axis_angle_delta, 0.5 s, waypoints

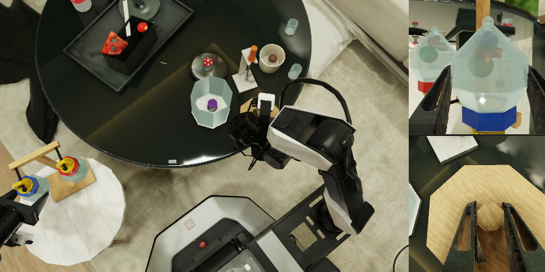R 350 -357 72, 56 -55 -62, -69 -72 2, 22. L 517 268 138, 50 -65 -57, 79 62 -1, 66. Camera 167 -18 992, 23 -17 -96, -59 -81 0

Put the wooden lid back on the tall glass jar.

right position: 1.4 1.8 10.1; rotation: 0.02 -0.11 0.99 11.3; gripper: 0.7
left position: 0.0 -0.2 0.0; rotation: 0.44 -0.31 -0.84 0.2; gripper: 5.2
